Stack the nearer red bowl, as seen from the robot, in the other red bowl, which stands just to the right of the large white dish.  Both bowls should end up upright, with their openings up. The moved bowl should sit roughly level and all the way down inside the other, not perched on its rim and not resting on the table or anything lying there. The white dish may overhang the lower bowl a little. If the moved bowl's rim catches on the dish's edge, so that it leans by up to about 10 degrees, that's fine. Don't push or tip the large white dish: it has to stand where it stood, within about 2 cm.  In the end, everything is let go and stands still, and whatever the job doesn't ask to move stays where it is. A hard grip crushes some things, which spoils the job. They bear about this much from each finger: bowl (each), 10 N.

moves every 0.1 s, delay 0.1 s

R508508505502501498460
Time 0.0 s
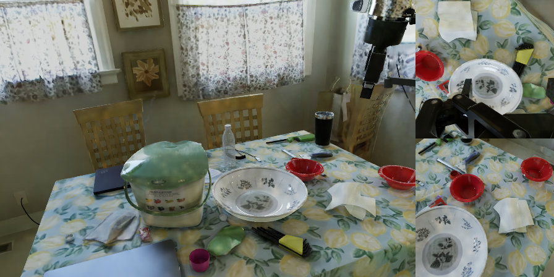C522 R591547416494599516450510414088e647491298

R516516511504501497460
R530530520507503494460
R540542527509504492460
R546550529511504490460
R548554529512504490470
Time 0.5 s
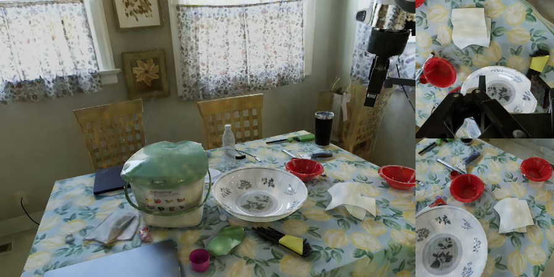C522 R601556423502597523448520417049e645490298

R547554529512504490479
R546554528512504490488
R545553528512505490500
R544554528512505490500
R543555528512505490500
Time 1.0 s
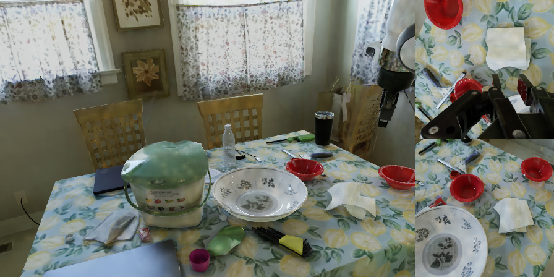C522 R619575435516592537448539424028e638487301

R543556528511504490500
R542557527510504490500
R542558528510505491500
R540560528510505491500
R536559528509505492500
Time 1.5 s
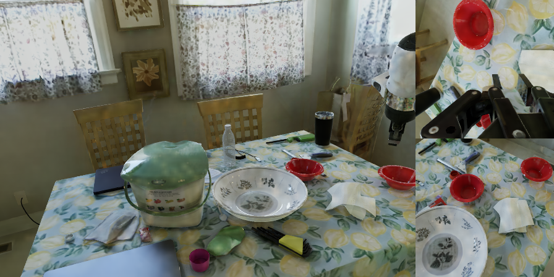C522 R636594444531582549451558435028e627481317

R525545524506503494500
R522544526506503495500
R515531523505502497500
R520537525507502496500
R524546526509503494500
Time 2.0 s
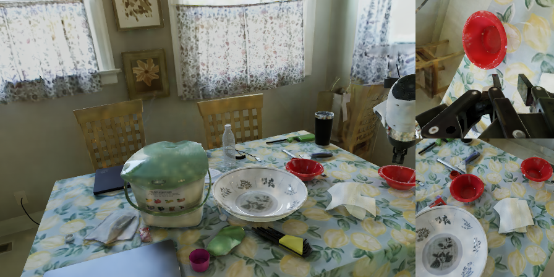C522 R645610451540574553454567441028e620481342

R528557528510504492500
R524559527510504492500
R517557527509503493500
R509545522507502495500
R505533517505501497500
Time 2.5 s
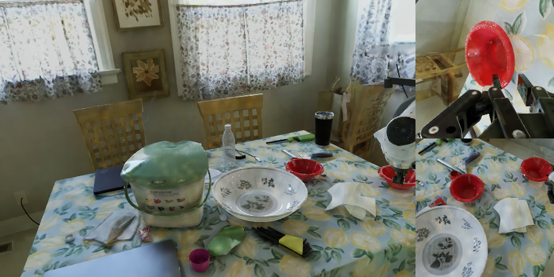C522 R654629457550564559459577451028e616488363

R502517512504500498500
R501506508503500499500
R500499506
R500496504
R499496503
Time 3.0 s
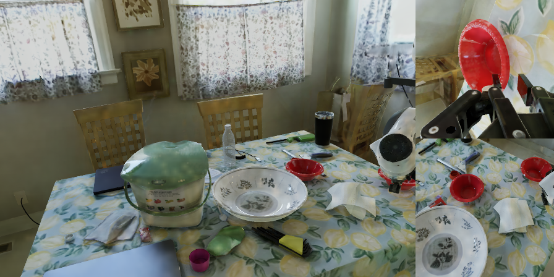C522 R655634460552562559460579453028e614492371

R499497501
R499498501
R499498500
hold
hold
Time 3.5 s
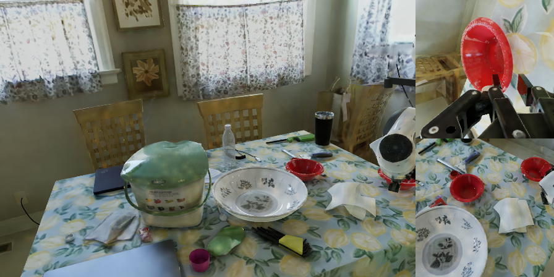C522 R655633460552561560460579454028e614492371

hold
R500499498
R500499498
R500499498
R500499498
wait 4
R505511506
R510523512
R512529515
R515533519
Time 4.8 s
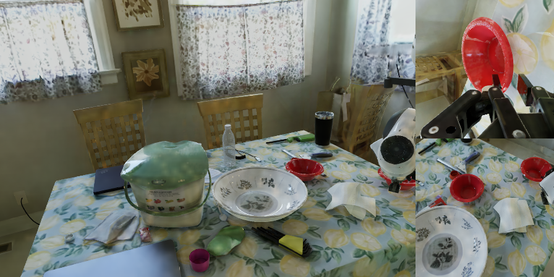C522 R656635461551560561461580455028e614494373

R516533522
R516530522
R513524518
R511522516
R509521513
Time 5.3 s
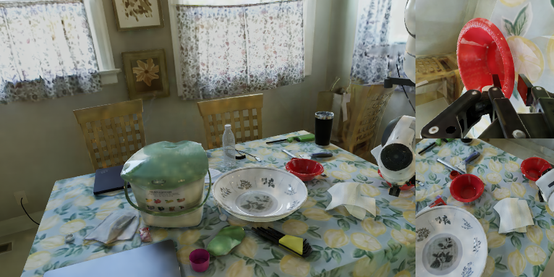C522 R660641466552559561461580455028e614499380

R508520512
R508520511
R507519509
R507519509
R507519509
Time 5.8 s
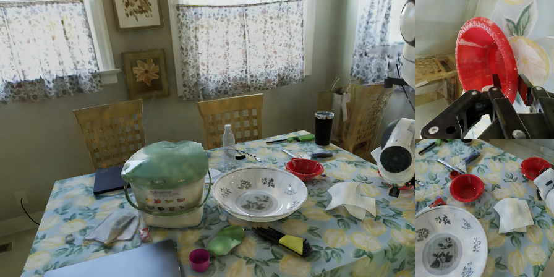C522 R662643468552559561461581455028e615502383

R507519509
R505518507498500502487
R504516505498500502487
R503515504498500502490
R503514504
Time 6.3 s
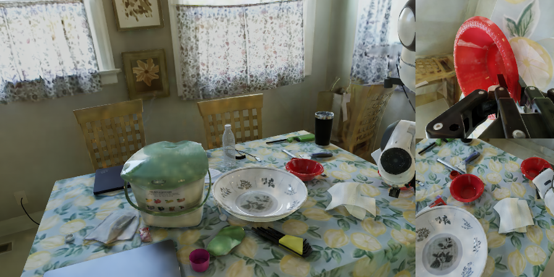C522 R663645470552559562461581456015e615503385

R503513503
R503513503
R503512502
R502509502
R500505501
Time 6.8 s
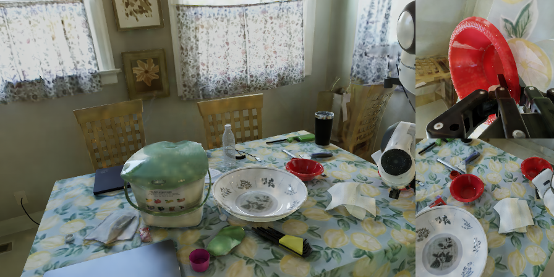C522 R664648470552560561460580455015e616505386

R499502501
hold
R499498499
R500498499
R500498499
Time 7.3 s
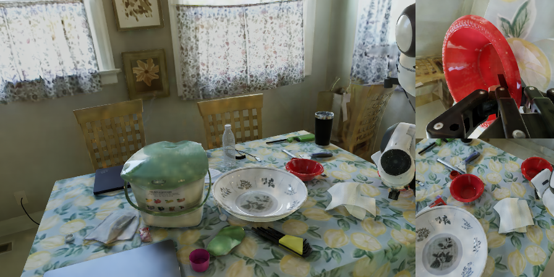C522 R664649471551561561460579454015e616506387

R500498499
R500498499
R500498499
R500498499
R500498499
R500498499
R500498499
R500498499
R500498499
R500498499
R501497500505500495500
R501496500510500491500
R502493502510500491500
R500491503507499494500
R495474505501495498500
R491456507498490501500
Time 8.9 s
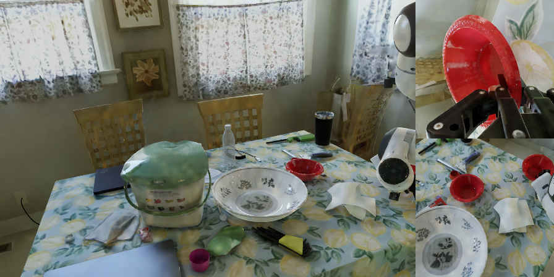C522 R664646472554553565465585460015e615504385

R479446508495487503500
R470441508493486504500
R477456503494490502500
R486474500497493500500
R496492496498497498500
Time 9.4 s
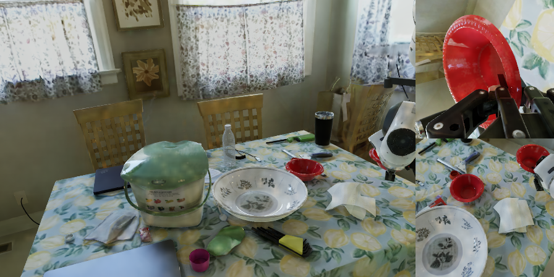C522 R656628476542559569467581451015e616496376

R500503495498498498500
R501505496498499498500
R501503498
R502502500
R502501501
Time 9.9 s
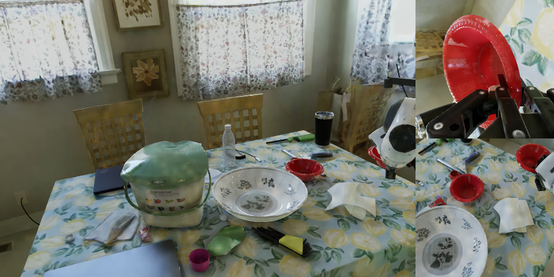C522 R655629475541560569468580450015e616495374

R502501501
R502501501
R501501501
R501501501
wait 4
R500500502
hold
R488495505499498500500
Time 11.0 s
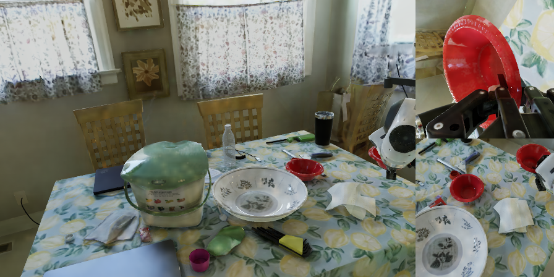C522 R656629474542560569469580449015e616495374

R476491509498496501500
R462488512497493501500
R451485514496492502500
R448483513496491503500
R447483513496491503500
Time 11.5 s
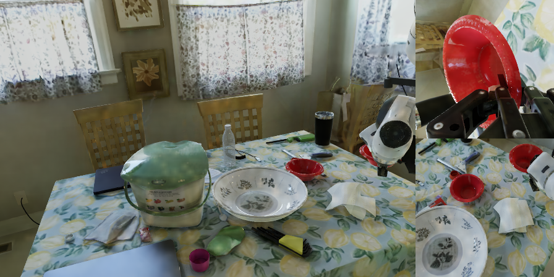C522 R645627479538562569472579445015e614495374

R449483512495491503500
R451484511495491503500
R450485511495491502500
R450486511496491502500
R450488511496491502500
